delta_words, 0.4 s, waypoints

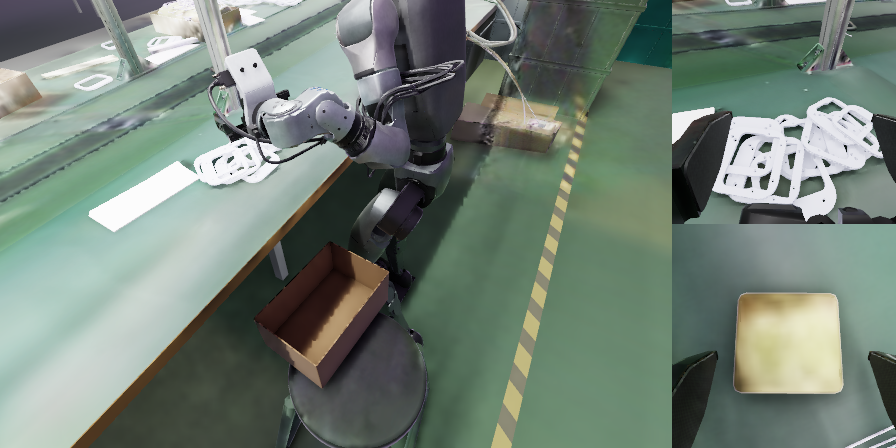R 201 388 1077, -36 90 -25, -57 0 82, 82. L -171 282 539, -56 26 79, 81 -4 59, 82. Camera 424, -3 73 68, 100 4 0

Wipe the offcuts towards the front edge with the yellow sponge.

R left 4 down 17 near 5 cw 1
